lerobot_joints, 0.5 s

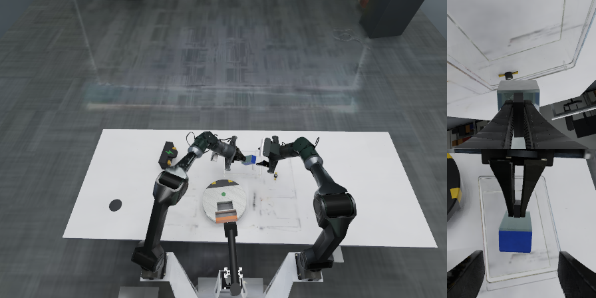R joints 6 103 -77 44 53 -102, 409 -135 170, 29 58 -76, 96 -19 21, 64. L joints -23 134 -112 -53 62 -74, 430 -54 114, -2 -74 -67, 96 -21 21, 8. Camera -110 8 1059, 53 2 -85, 1 -100 -2
{"right_j1.pos": 5.9, "right_j2.pos": 103.1, "right_j3.pos": -77.1, "right_j4.pos": 44.1, "right_j5.pos": 53.4, "right_j6.pos": -102.2, "right_grip.pos": 66, "left_j1.pos": -22.9, "left_j2.pos": 134.4, "left_j3.pos": -111.9, "left_j4.pos": -53.4, "left_j5.pos": 61.6, "left_j6.pos": -74.3, "left_grip.pos": 8}

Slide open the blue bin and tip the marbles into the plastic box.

{"right_j1.pos": 6.1, "right_j2.pos": 103.7, "right_j3.pos": -77.6, "right_j4.pos": 45.1, "right_j5.pos": 53.1, "right_j6.pos": -103.0, "right_grip.pos": 66, "left_j1.pos": -22.3, "left_j2.pos": 134.5, "left_j3.pos": -113.0, "left_j4.pos": -53.9, "left_j5.pos": 61.9, "left_j6.pos": -74.3, "left_grip.pos": 0}
